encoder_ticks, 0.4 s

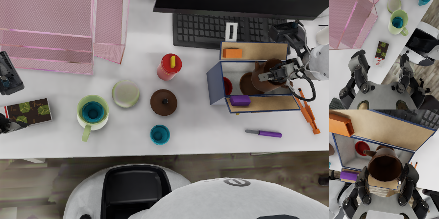R joints -134 36 115 -107 25 17 42, 411 -319 143, 20 6 -98, 29 -96 0, 91. L joints 25 14 -7 -118 29 -40 -18, 299 351 193, 29 -50 -82, -87 -50 0, 88. Camera 151 189 851, 20 -24 -95, -4 -97 24
525,2461,3361,835,2332,2244,2521,91,2333,2210,1969,705,2383,1594,1843,88

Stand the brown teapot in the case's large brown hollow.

435,2482,3370,868,2330,2241,2458,50,2333,2210,1969,705,2383,1594,1843,88
